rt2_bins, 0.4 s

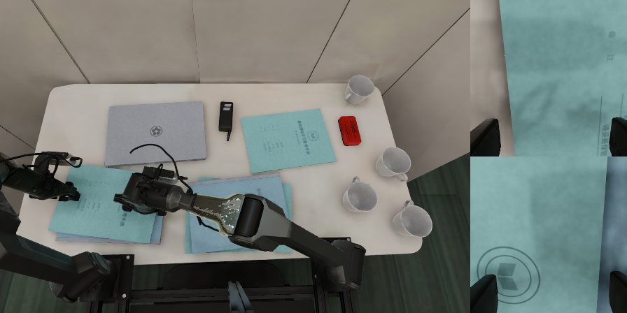R 183 207 30, 5 16 -99, -14 -98 -16, 66. L 222 449 33, -2 -19 -98, -15 -97 19, 68. Camera -8 1 864, 38 -6 -92, -4 -100 5

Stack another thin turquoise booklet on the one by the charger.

0 128 128 126 128 128 127 85 128 128 126 128 128 128 83
